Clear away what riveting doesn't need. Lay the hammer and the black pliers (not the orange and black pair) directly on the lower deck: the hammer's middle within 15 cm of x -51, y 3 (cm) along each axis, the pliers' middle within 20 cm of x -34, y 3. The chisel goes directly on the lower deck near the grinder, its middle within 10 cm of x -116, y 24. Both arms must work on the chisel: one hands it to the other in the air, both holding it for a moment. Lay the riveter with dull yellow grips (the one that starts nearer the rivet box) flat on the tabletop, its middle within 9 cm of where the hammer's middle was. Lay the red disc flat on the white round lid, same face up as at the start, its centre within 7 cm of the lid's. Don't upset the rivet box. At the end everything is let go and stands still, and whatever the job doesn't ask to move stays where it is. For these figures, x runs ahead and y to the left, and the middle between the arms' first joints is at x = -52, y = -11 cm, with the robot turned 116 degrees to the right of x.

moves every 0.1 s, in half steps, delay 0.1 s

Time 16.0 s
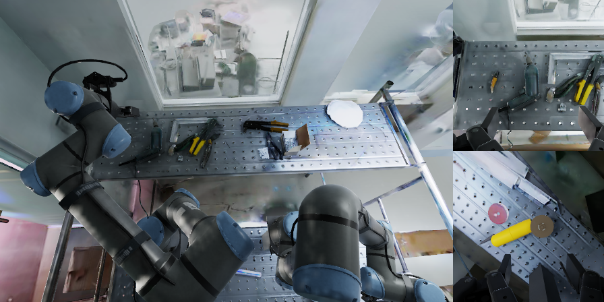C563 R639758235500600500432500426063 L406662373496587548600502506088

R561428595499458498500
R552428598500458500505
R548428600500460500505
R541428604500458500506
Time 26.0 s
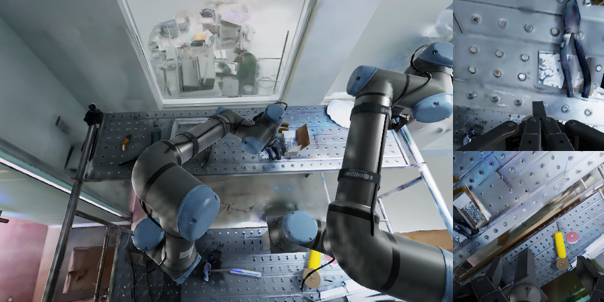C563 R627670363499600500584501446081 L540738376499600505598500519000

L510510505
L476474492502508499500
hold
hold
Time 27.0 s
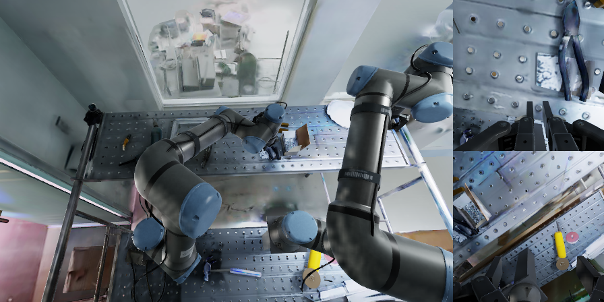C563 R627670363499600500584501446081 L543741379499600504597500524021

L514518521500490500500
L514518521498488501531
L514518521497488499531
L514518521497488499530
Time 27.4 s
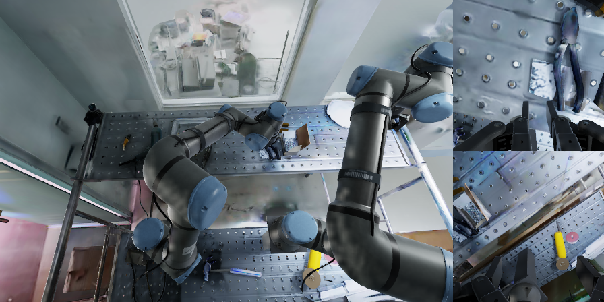C563 R627670363499600500584501446081 L546745382499600503595500531033

L514520521499488498518
L516520522500488500506
L516520522498488501500
L514518522498488501500
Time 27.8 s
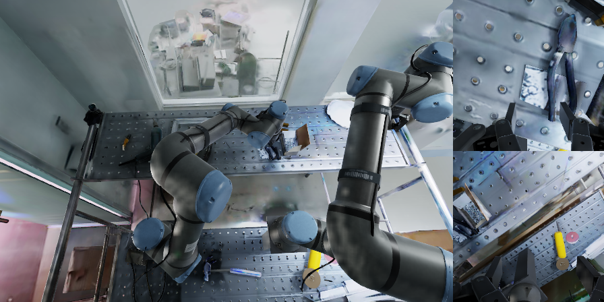C563 R627670363499600500584501446081 L549748386499600502592500538051

L513520519497490499515
L512520517499492498515
L512520515500494500514
L512518515
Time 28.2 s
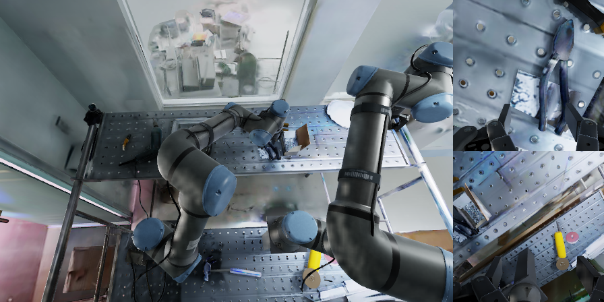C563 R627670363499600500584501446081 L551752389499600501590500543066

L509518514500496500500
L508516510
L508514510499496498500
L508512510498496501500
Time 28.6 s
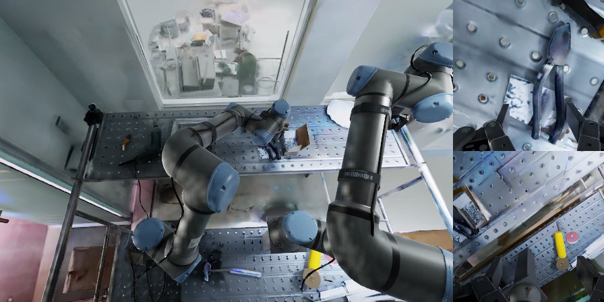C563 R627670363499600500584501446081 L553755391499600501589500545066

L506512511
L505510507500496500500
L501506504
L501506504
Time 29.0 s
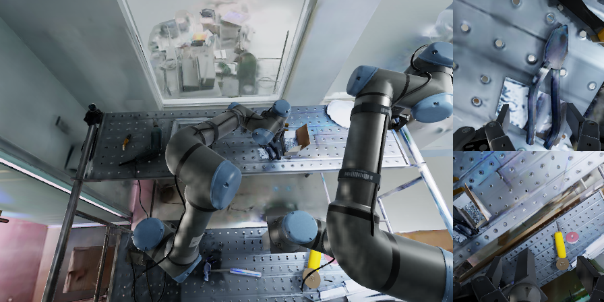C563 R627670363499600500584501446081 L554757393499600501588500547066

L501508504
L503510503
L504508505
L503508503
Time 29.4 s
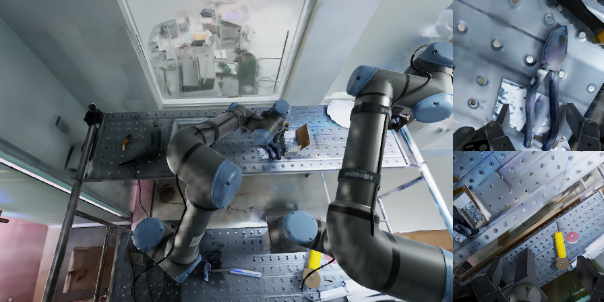C563 R627670363499600500584501446081 L554758393499600501588500547066

L503506503
L503504503
L503504503
L503506503
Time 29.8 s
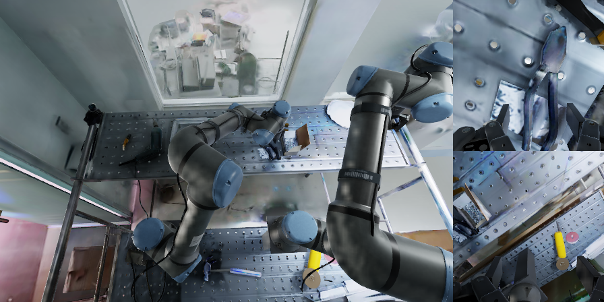C563 R627670363499600500584501446081 L555759394499600501588500547066

L503506501
L503504501
L503504501
L501504504
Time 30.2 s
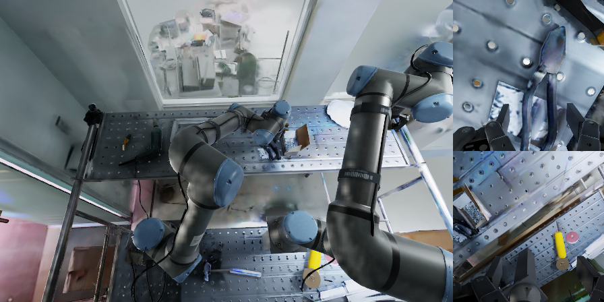C563 R627670363499600500584501446081 L555760394499600501588500547066

L503506503
L503504503
L503506501
L501504502
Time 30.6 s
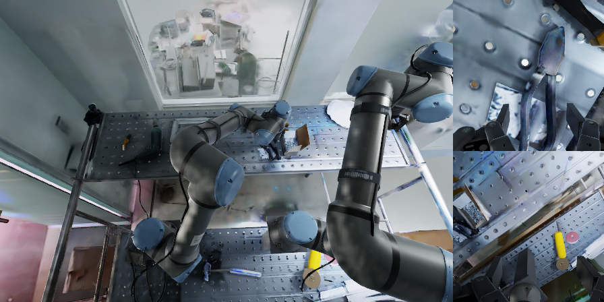C563 R627670363499600500584501446081 L555761395499600501588500547066

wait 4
L500502500
L500504500
L501506502
L503506501
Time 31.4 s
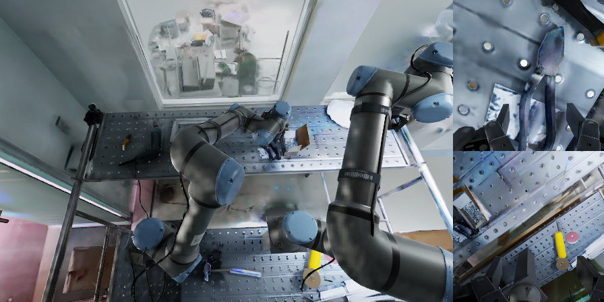C563 R627670363499600500584501446081 L556762395499600501588500547066

L502506499
L503504501
L502504499
L502506499
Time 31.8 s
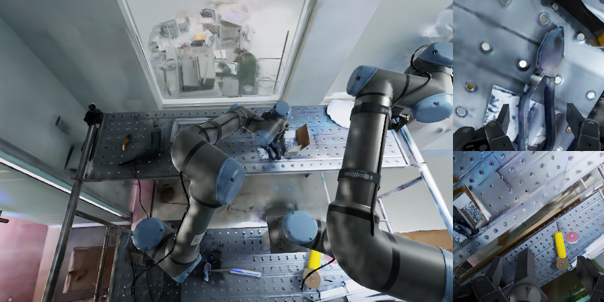C563 R627670363499600500584501446081 L556763395499600501588500547066

L502504499
L500506500
L500506500
L499506498
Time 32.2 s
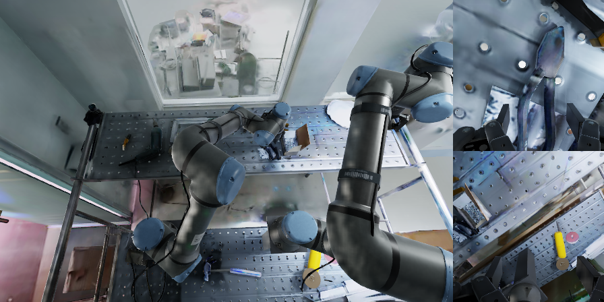C563 R627670363499600500584501446081 L556763395499600501588500547066

L499506498
L499506498
L499506498
L499504498
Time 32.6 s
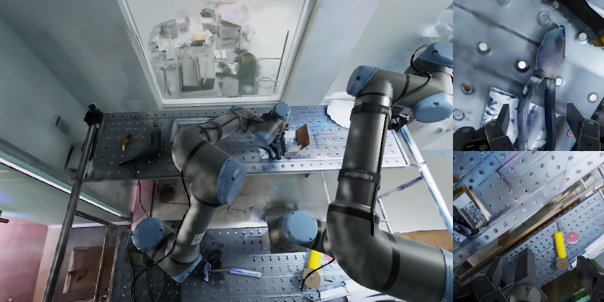C563 R627670363499600500584501446081 L556764395499600501588500547066

L500504500
L502506499
L502506499
L502506499
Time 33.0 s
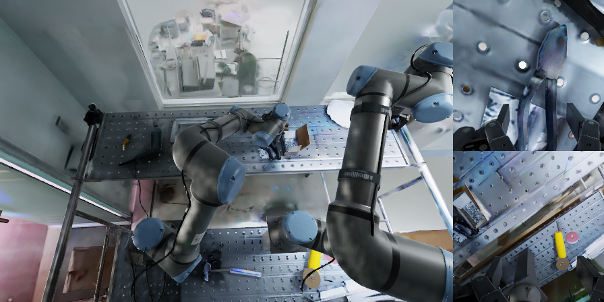C563 R627670363499600500584501446081 L556765395499600501588500547066

L500506500
L499504498
L499504498498500501495
L499504498498500501495
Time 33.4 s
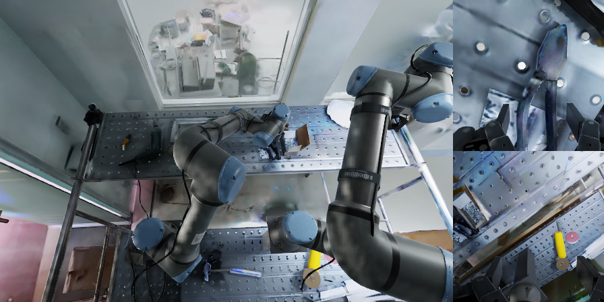C563 R627670363499600500584501446081 L556766395499600501588500547066

L500504500500500500495
L500502500
L500504500500500500494
L500504500500500500494
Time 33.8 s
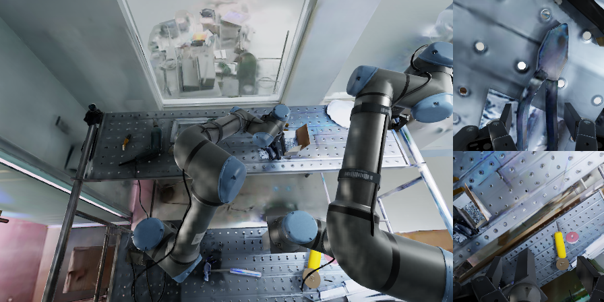C563 R627670363499600500584501446081 L556767395499600501588500547061

L500504500500500500494
hold
L499502498
L499504498
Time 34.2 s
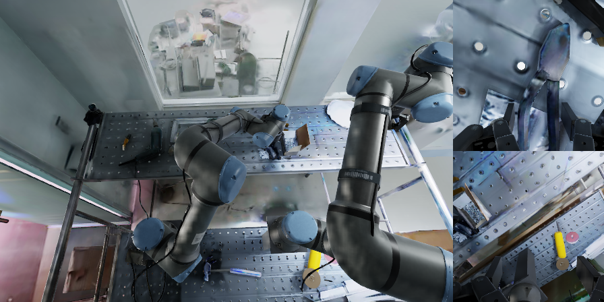C563 R627670363499600500584501446081 L556767395499600501588500547055

L499504498
L500504500
hold
L500504500
L500500500
hold
L499498498
L500496500
L500494500
L501492502
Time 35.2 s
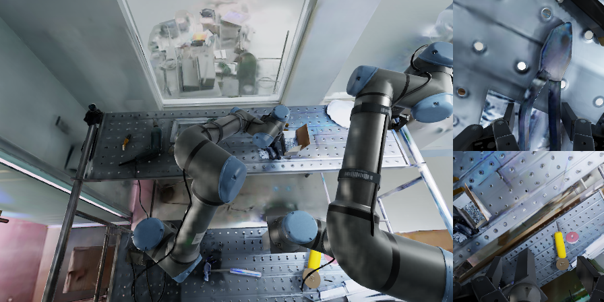C563 R627670363499600500584501446081 L556768395499600501588500547055

L501494502
L501494502
L501494502
L501494502
L501496502
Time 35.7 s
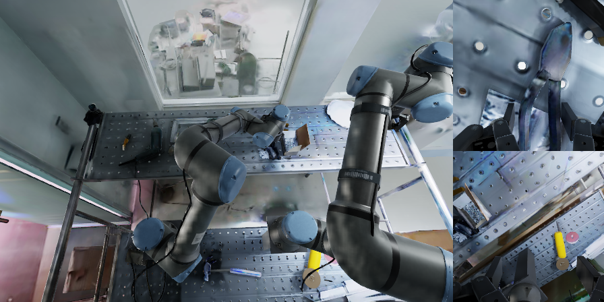C563 R627670363499600500584501446081 L556767395499600501588500547055

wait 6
L500502500
L500504500
L500506500
L500506500
L499506498
L499506498
L499506498
L499504498
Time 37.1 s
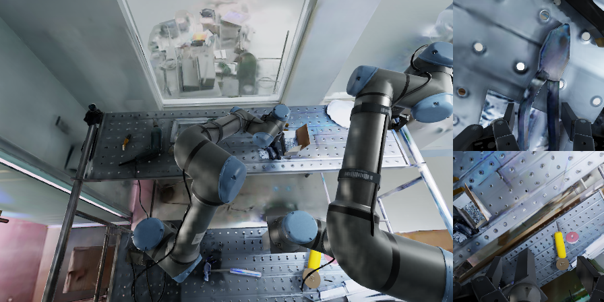C563 R627670363499600500584501446081 L556767395500600501588500547055

hold
hold
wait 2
L500500500500500500460
L500500500500500500460
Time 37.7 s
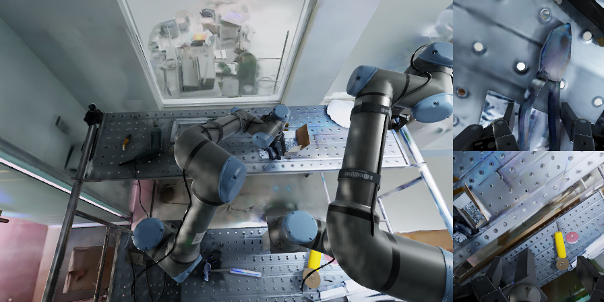C563 R627670363499600500584501446081 L556767395499600501588500547054

L500500500500500500460
L500500500500500500460
L500500500500500500460
L500500500500500500460
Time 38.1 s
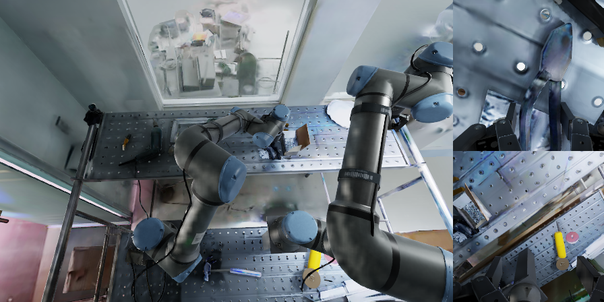C563 R627670363499600500584501446081 L556767395499600501588500547051

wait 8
L500498500
L500494500
L497482499
L496472499
L489448500
L485434499502502499490
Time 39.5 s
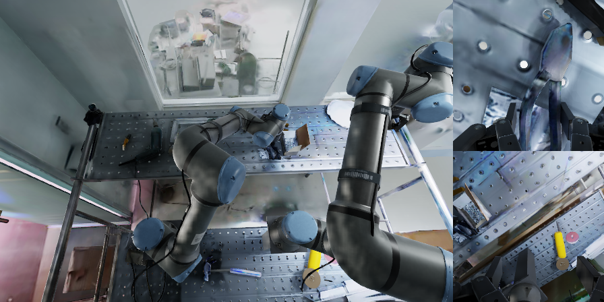C563 R627670363499600500584501446081 L555764394499600500588501547051

L468414488502510499490
L455408480500516500490
L435402466500524500490
L426406458501526497490
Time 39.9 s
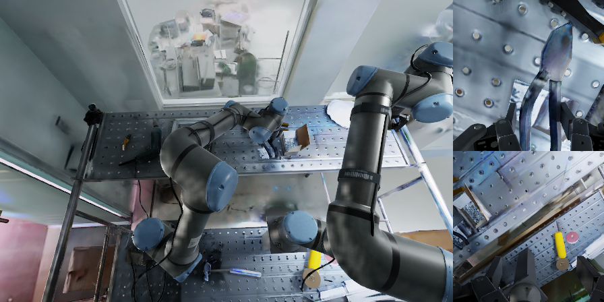C563 R627670363499600500584501446081 L547749391499600500592501540051

L419410450501530497490
L419412452501530497490
L427418456500530500490
L435426460500526500490
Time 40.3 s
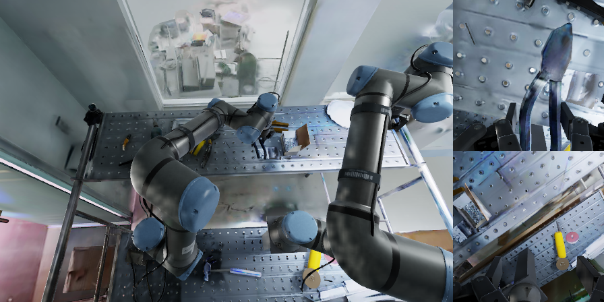C563 R627670363499600500584501446081 L533733382500600501598500521051

L462454477500516500490
L484478491502506499490
L501496502
hold
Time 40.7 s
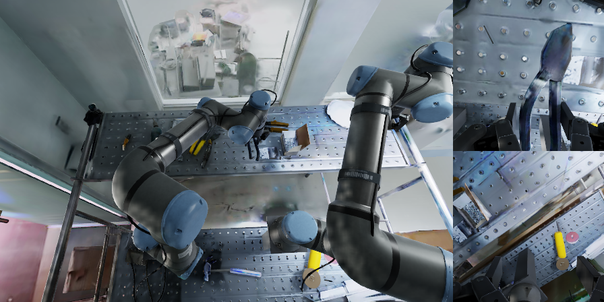C563 R627670363499600500584501446081 L528728379500600501599500514051

L501496502
L501496502
L501496502
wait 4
L505494483500504500490
L519486434500512500490
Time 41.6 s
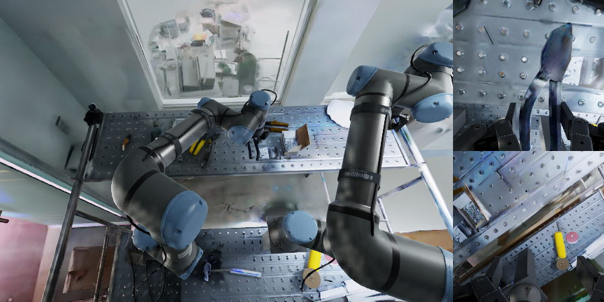C563 R627670363499600500584501446081 L528727379500600501599500514051

L531474360500524500490
L532466287500536500490
L517462233500546500490
L490468198498552501490
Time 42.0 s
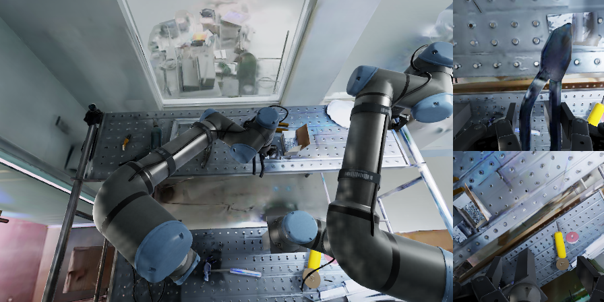C563 R627670363499600500584501446081 L533721345501600502600500494051

L482484300498534501490
L457492297501538502490
L423504273501546502490
L431502300500542500490
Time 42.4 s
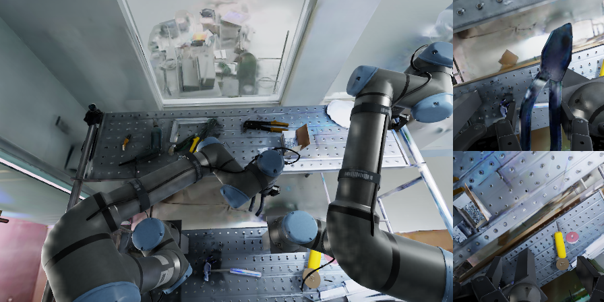C563 R627670363499600500584501446081 L526719301500600502594500467051

L410514324500540500490
L384526323500544500490
L336542283501558502490
L339548334499552503490
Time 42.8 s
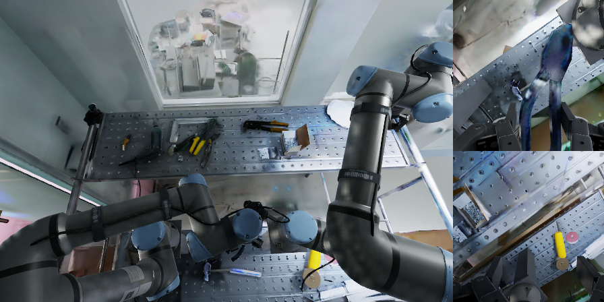C563 R627670363499600500584501446081 L505722267501600502581500441051

L357550379501544502490
L388542419500534500490
L431530455500520500490
L468514482498508501490
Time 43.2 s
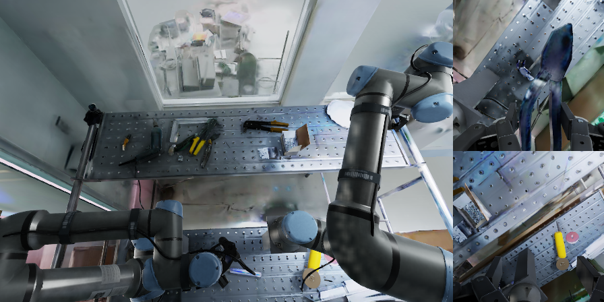C563 R627670363499600500584501446081 L484730249502600501565500424050

L490506495
L497502499
L497504499
L497504499
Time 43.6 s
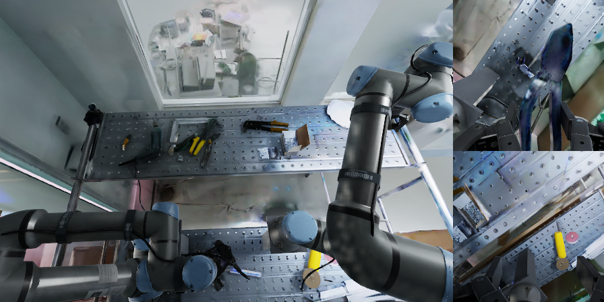C563 R627670363499600500584501446081 L483730249502600501565500424050

hold
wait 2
L502502499
L510504499
L525506498500502500490
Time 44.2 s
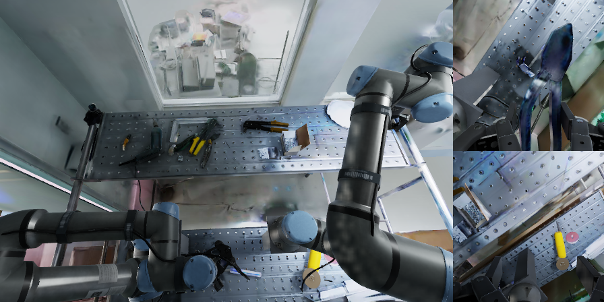C563 R627670363499600500584501446081 L483731248501600501565500424050

L538510495500504500490
L553514494502506499490
L564520490502506499490
L574528488500506500490
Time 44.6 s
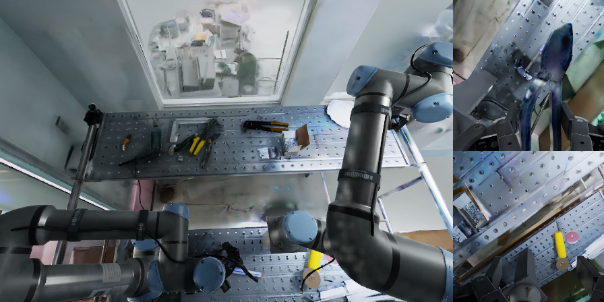C563 R627670363499600500584501446081 L490733247501600501563500422050

L581538484500506500490
L588552479500508500490
L592564473500510500490
L594578471500510500490
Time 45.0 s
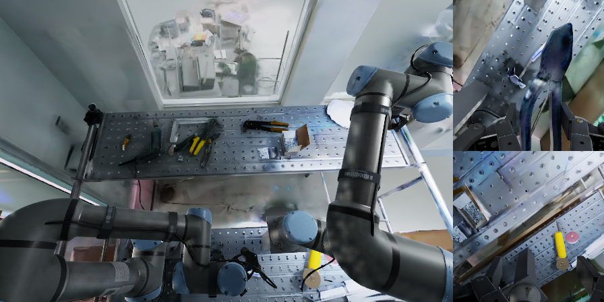C563 R627670363499600500584501446081 L507743244501600501559501419050

L592592465500510500490
L588608460499510498490
L583622458499510498490
L571636456500510500490
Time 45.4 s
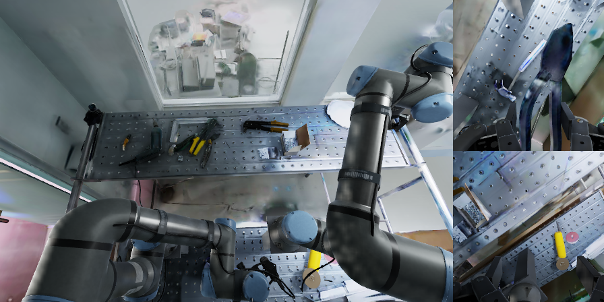C563 R627670363499600500584501446081 L523762237501600501553500415050

L560648453500512500490
L545658452500512500490
L529668451500512500490
L513674453500510500490
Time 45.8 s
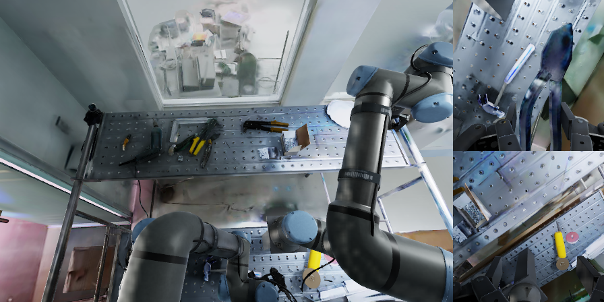C563 R627670363499600500584501446081 L532791228501600501547500412050

L497676455500510500490
L480676461500510500490
L465672466500510500490
L449668471500510500490
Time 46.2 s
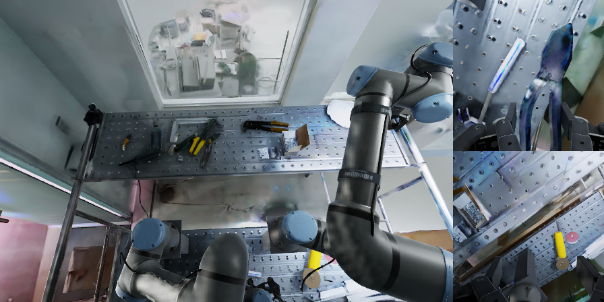C563 R627670363499600500584501446081 L529823221501600501541500409050

L439658477500510500490
L430648482500510500490
L424634489500508500490
L423620493500508500490
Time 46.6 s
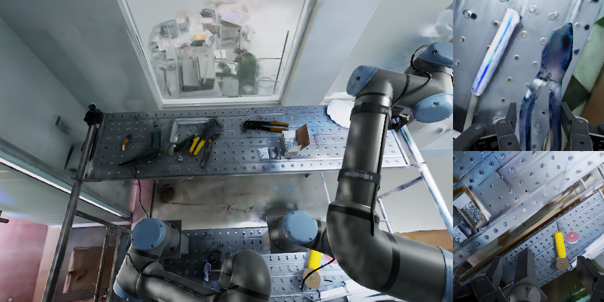C563 R627670363499600500584501446081 L518848217501600501536500407050

L425606499500508500490
L430590501500506500490
L436574504500506500490
L446558504
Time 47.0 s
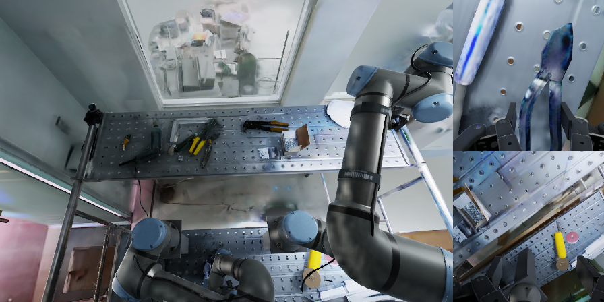C563 R627670363499600500584501446081 L503868217501600501532500405050

L461542503
L477524502
L492510501
hold
